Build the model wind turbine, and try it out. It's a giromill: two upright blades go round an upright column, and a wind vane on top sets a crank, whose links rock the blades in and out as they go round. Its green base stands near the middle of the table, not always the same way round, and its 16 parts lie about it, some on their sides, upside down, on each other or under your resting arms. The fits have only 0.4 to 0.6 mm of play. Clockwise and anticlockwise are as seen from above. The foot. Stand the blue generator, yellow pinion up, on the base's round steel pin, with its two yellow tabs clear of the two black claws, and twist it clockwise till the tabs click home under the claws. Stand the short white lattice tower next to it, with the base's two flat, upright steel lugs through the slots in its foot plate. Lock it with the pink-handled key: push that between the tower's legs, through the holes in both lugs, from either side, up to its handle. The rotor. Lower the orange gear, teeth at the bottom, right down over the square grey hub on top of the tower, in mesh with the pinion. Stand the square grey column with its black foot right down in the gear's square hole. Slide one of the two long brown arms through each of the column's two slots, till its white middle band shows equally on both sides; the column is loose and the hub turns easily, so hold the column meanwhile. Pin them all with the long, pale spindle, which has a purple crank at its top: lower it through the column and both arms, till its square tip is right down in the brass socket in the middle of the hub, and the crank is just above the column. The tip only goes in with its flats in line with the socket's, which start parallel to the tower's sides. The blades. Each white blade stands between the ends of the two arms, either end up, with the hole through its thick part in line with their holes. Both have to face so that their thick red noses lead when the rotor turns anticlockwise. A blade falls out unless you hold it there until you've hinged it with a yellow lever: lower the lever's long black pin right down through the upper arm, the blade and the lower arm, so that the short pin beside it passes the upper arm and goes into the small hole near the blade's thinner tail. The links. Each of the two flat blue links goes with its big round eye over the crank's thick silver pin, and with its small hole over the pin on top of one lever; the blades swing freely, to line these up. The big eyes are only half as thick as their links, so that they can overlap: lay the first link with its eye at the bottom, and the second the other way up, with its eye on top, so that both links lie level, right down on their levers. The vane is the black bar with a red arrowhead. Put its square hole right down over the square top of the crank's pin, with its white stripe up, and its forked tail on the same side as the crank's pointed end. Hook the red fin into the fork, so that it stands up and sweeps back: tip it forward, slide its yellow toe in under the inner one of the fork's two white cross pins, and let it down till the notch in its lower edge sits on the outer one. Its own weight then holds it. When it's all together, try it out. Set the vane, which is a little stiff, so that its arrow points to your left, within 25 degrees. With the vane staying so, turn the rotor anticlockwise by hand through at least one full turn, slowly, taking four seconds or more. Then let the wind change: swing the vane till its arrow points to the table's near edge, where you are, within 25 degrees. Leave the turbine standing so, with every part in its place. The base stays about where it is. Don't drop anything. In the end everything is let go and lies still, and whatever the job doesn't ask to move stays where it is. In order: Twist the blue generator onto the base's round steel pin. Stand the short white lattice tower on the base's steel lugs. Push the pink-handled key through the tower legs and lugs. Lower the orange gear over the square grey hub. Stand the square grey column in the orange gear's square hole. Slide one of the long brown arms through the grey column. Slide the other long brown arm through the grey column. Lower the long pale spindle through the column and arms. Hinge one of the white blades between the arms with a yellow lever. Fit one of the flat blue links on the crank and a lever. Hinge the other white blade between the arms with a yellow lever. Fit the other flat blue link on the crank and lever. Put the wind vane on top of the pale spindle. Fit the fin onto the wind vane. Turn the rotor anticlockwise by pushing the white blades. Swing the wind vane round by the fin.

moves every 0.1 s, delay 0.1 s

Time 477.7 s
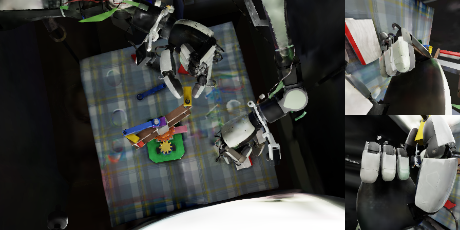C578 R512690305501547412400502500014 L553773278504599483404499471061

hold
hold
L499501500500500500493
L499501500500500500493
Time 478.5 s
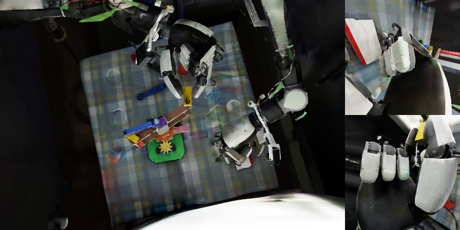C578 R512690305501547412400502500014 L553773278504598483404499471059

hold
L499501500500500501489
L499501500500500500489
L499502500500500500493
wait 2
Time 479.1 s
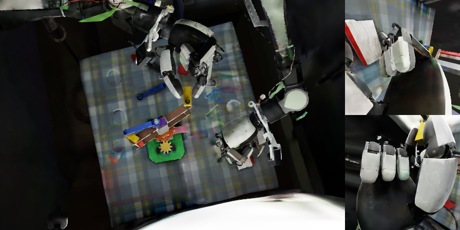C578 R512690305501547412400502500014 L554773278505598483404500471050

hold
hold
L499501500500500500494
L499500500500500500494
hold
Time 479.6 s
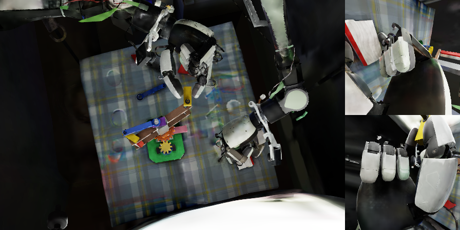C578 R512690305501547412400502500014 L554773278505598483404499471046

hold
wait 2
L500500500500500500494
L500500500500500500494
hold
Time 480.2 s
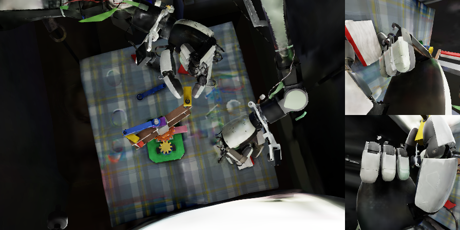C578 R512690305501547412400502500014 L554773278505598483404499470044

hold
hold
L501501500500500500489
L501502500
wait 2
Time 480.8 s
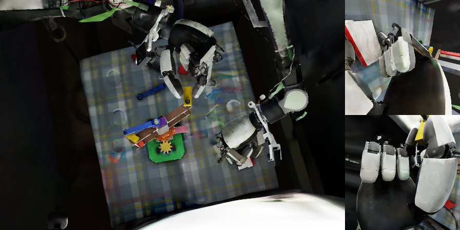C578 R512690305501547412400502500014 L554773278504598483404499471044

hold
hold
L500502500
hold
hold
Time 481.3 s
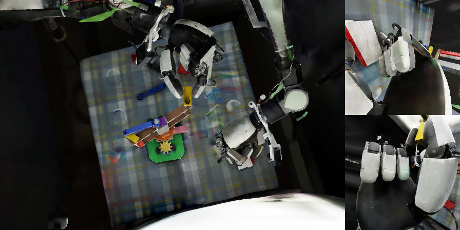C578 R512690305501547412400502500014 L554773278504598483404499471044

L499501500
hold
L500500500
hold
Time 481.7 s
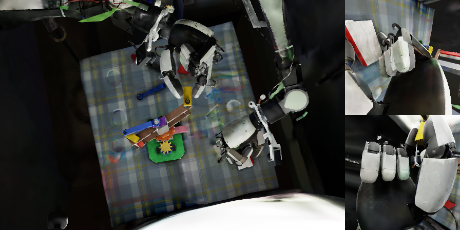C578 R512690305501547412400502500014 L554773278504598483404499471044

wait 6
L499488502
L499475505
L500465507
L502459504
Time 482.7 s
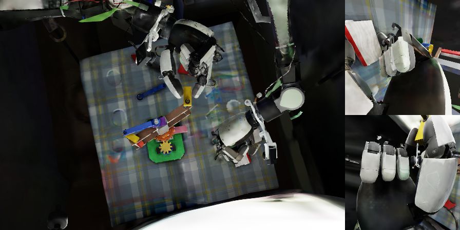C578 R512690305501547412400502500014 L548770281504599486403500474044

L511470500497498500490
L513484499498498500490
L509493499
L506494498
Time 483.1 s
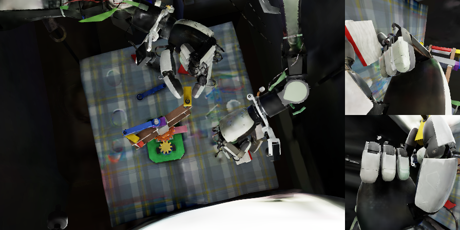C578 R512690305501547412400502500014 L551763281505599484404500472044

L505494498
L505494499
L504495499
L503496499
L502497499
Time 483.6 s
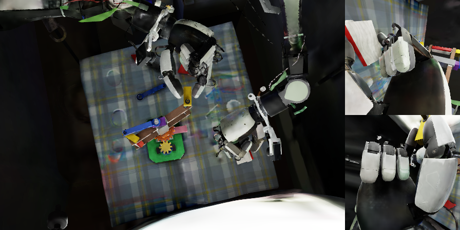C578 R512690305501547412400502500014 L551763281505599484404500472044

hold
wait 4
L494496501501496507490
L487492502503491513490
L485490504504489516490
